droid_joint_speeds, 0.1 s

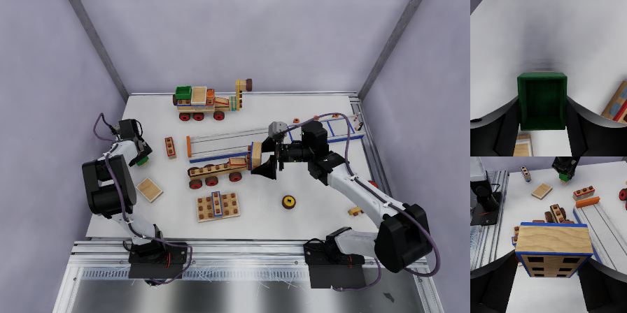R joints 26 72 49 0 -56 -15, 244 -34 238, 10 98 -20, 99 -11 -6, 75. L joints 15 100 59 -16 -16 -24, 373 436 47, 44 40 -80, 69 -72 3, 52. Camera -173 15 960, 51 2 -86, 1 -100 -2

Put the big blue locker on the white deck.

[0.00, 0.00, 0.00, 0.00, 0.00, 0.00, 0.60, -0.01, 0.12, -0.12, 0.20, -0.01, -0.02, 0.87]
